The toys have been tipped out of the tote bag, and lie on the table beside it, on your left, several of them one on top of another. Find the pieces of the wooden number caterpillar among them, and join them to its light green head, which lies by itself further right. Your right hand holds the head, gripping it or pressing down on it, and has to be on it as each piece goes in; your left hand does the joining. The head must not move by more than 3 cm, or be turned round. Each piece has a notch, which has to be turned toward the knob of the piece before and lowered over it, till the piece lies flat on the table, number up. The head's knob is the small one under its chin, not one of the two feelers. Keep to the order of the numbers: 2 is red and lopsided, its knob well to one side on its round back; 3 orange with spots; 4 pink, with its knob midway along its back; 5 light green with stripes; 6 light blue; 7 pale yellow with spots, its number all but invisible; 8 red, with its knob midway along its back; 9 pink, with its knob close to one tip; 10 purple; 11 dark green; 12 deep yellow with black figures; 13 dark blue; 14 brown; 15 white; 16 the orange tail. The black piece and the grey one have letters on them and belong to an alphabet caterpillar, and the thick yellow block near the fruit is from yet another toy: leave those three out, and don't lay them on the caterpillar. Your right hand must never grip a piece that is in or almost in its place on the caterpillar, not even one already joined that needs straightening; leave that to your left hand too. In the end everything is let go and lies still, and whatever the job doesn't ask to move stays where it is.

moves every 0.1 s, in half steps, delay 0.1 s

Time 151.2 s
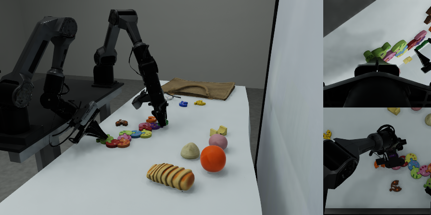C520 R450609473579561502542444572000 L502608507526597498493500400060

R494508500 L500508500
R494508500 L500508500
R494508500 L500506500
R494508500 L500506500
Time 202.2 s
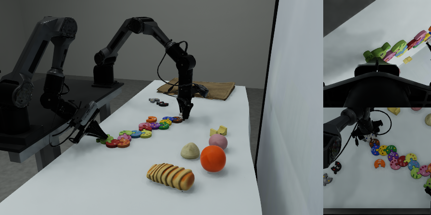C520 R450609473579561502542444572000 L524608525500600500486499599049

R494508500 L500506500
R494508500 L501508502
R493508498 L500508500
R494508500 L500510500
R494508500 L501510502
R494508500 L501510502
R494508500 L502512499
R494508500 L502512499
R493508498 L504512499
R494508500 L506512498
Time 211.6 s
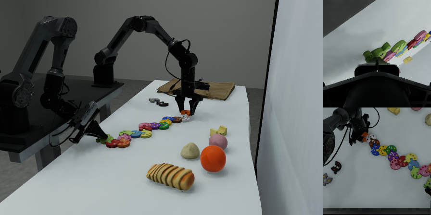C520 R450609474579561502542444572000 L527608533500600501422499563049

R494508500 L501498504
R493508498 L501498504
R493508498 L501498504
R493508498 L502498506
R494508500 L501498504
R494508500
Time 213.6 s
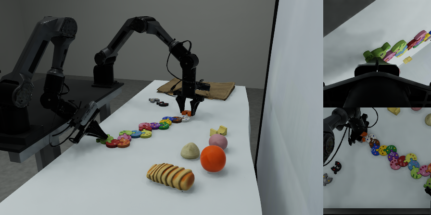C520 R450609474579561502542444572000 L528608534499600500421499561049

R493508498 L501508498
R494508500 L501510498
R493508498 L503510497
R493508498 L501510498
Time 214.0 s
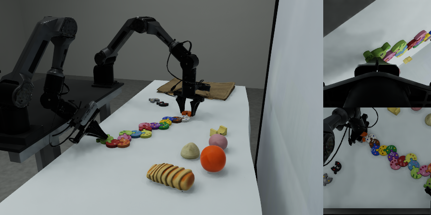C520 R450609474579561502542444572000 L528609534499600500421499561049

R493508498 L500510500
R493508498 L498508501
R493508498 L498508501
R493508498 L498508501
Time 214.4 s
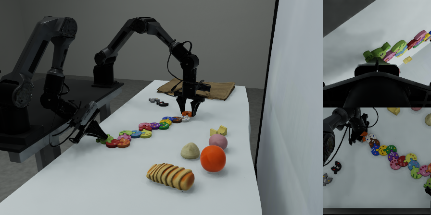C520 R450609474579561502542444572000 L528609533500600500421500562049

R494508500 L498508501
R494508500 L498506501
R493508498 L498506501
R493508498 L498506501
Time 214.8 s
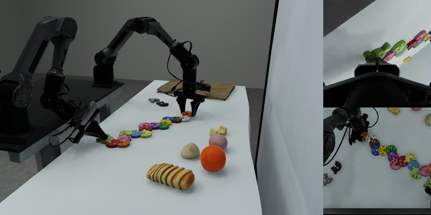C520 R451609474579561502542444572000 L528609533500600500422500562049

R494508500 L498506501
R493508498 L498506501
R493508498 L498506501
R493508498 L498504501
R493508498 L498504501
R494508500 L498504501
R493508498 L498504501
R493508498 L498504501
R494508500 L498504501
R494508500
R493508498
R493508498 L498508501
R493508498 L498514501
R493508498 L500516500
R493508498 L500518500
R493508498 L500516500500500500514
R493508498 L500516500500500500508
R493508498 L501516502500500500505
R493508498 L501494502
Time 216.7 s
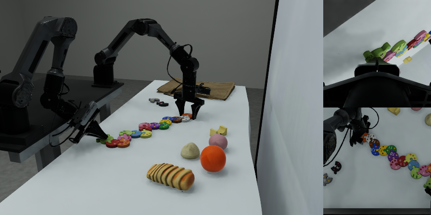C520 R451609474579561502542444572000 L528612533499600500422500562057

R493508498 L499494502
R493508498 L499494502
R494508500 L499494502
R493508498 L499480502
R493508498 L499464502
R494500500 L494456510
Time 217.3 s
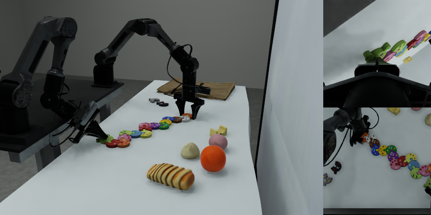C520 R451609474579561502542444572000 L528612533499600500422499562056

R493492498 L496448516
R493476498 L485426537
R495462497 L473408555500500500500
R493448496 L471402563
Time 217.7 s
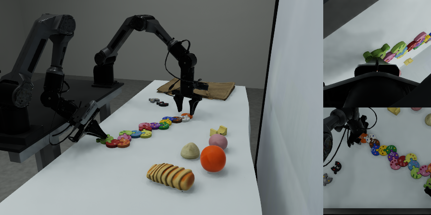C520 R449607475576565503544446571000 L524603539499600500422499563056

R495434489495500495500 L473404561
R492432484495500495500 L481424544
R492436484495500495500 L485442531
R491448482 L492460517
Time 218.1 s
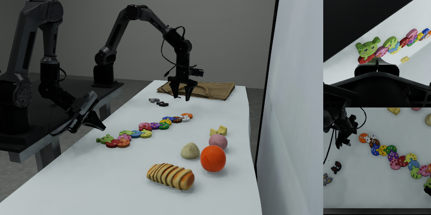C520 R448598475576565503543446572000 L521594547499600500422499562056

R493458483 L496472507
R495472483 L501476502
R498482484 L502478499
R500486485 L502478501
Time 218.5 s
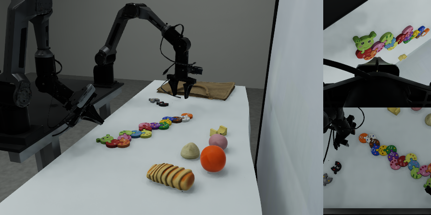C520 R448595475576565503543446572000 L521593547499600500422499562056

R500488485 L502478499
R500488485 L502480499
R500488485 L504486499
R501488489 L506492498
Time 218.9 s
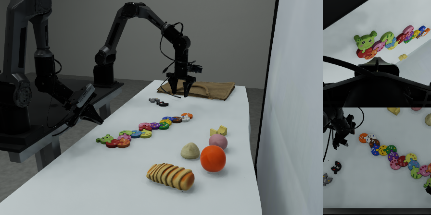C520 R447594474576565502543447573000 L520591548498600500422499562056

R502490493 L506496498
R503492497 L504496499
R504496499
hold
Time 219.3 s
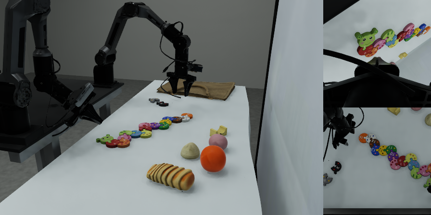C520 R447593473577564501543446573000 L521590547499600500422499562056

hold
hold
hold
hold
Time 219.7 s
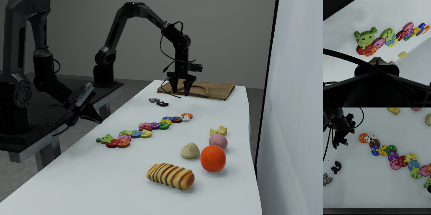C520 R448593473577563501543446573000 L521590547499600500422499562056

hold
hold
hold
hold
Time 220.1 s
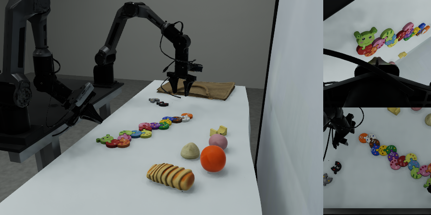C520 R448593473577563501543446573000 L521590547499600500422499562056

hold
hold
hold
hold
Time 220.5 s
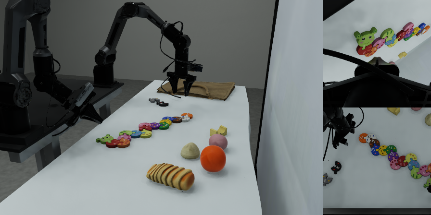C520 R448593473577563501543446573000 L521590547499600500422499562056

hold
hold
hold
hold
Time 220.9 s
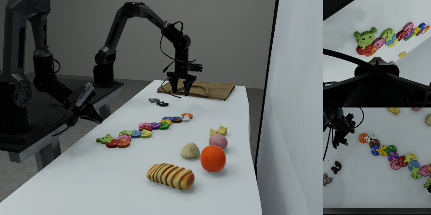C520 R448593473577563501543446573000 L521590547499600500422499562056

done
